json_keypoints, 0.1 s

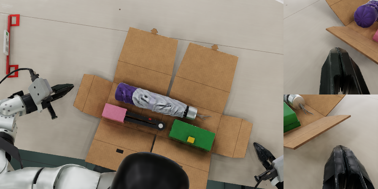R 228 -251 33, 62 70 -34, 75 -66 0, 0. L 216 283 48, 71 -63 -33, -67 -74 -2, 0. Camera 77 26 922, 21 7 -98, 33 -95 0
{"right": {"points": [153.6, -335.2, 73.8, 221.0, -244.4, 32.5, 235.9, -257.7, 32.6]}, "left": {"points": [131.5, 358.9, 87.4, 209.6, 276.1, 48.1, 223.0, 290.9, 48.5]}}

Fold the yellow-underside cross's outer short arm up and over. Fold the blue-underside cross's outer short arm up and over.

{"right": {"points": [153.5, -335.3, 73.7, 221.0, -244.5, 32.4, 235.9, -257.7, 32.5]}, "left": {"points": [126.1, 361.0, 75.8, 203.8, 278.9, 34.4, 217.1, 293.9, 34.4]}}
